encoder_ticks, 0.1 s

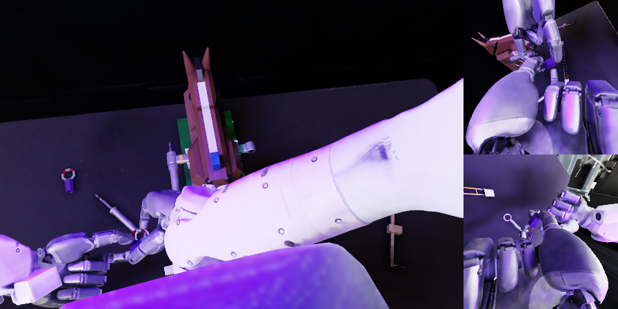R joints 123 -1 -41 107 1 -32 -28, 327 141 163, -31 52 -80, -85 23 47, 54, tips -54 -61 197, -53 -131 202, -27 -77 97, -7 -80 92, 12 -87 82. L joints 138 -50 -86 114 54 10 -23, 321 161 164, 14 -99 -8, -40 2 -92, 28, tips -47 73 189, -45 114 194, -27 81 96, -7 82 90, 12 88 79. Camera 173 13 798, 42 -6 -91, -13 -99 0
3447,2035,1583,3268,2064,1681,1730,54,-54,-61,197,-53,-131,202,-27,-77,97,-7,-80,92,12,-87,82,3613,1482,1065,3347,2659,2160,1788,28,-47,73,189,-45,114,194,-27,81,96,-7,82,90,12,88,79

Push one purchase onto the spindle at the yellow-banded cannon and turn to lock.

3447,2035,1583,3268,2064,1681,1730,42,-54,-61,197,-53,-131,202,-27,-77,97,-7,-80,92,12,-87,82,3605,1483,1073,3347,2661,2161,1794,25,-47,74,189,-45,114,194,-27,81,96,-7,82,90,12,88,79
